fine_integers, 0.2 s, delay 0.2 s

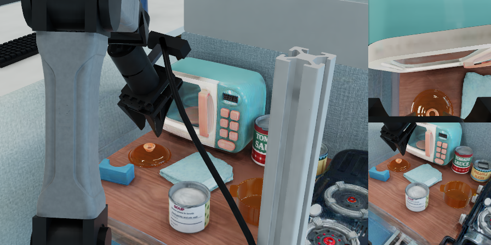R 380 200 63, 50 -3 -87, -6 -100 -1, 42. Camera -224 -315 511, 71 51 -48, 58 -81 0
38016,20016,6253,30256,-1005,8060,4184

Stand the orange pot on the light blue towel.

36839,13812,8825,29237,-4107,8155,3485
